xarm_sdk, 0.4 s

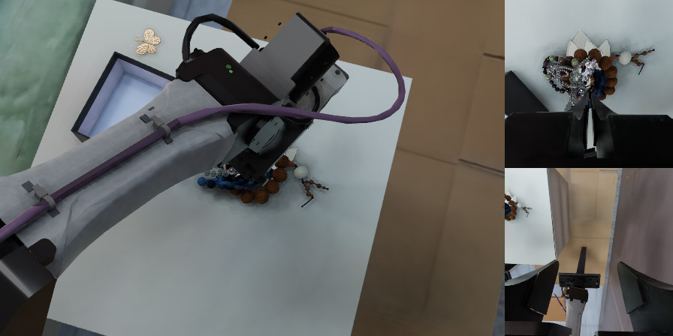R 272 -272 305, 47 1 -88, 2 -100 0, 87. L 333 51 49, 21 -12 -97, -47 -88 1, 4. Camera 144 -1 755, 25 7 -97, 27 -96 0
right.set_servo_cartesian([272.3, -271.6, 305.3, -179.8, -27.9, 0.9])
right.set_gripper_position(850)
left.set_servo_cartesian([332.5, 50.7, 49.0, 179.5, -14.2, -28.1])
left.set_gripper_position(35)

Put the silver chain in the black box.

right.set_servo_cartesian([272.2, -271.5, 305.4, -179.8, -27.9, 0.9])
left.set_servo_cartesian([330.5, 54.2, 75.6, 179.8, -14.0, -27.7])
left.set_gripper_position(0)
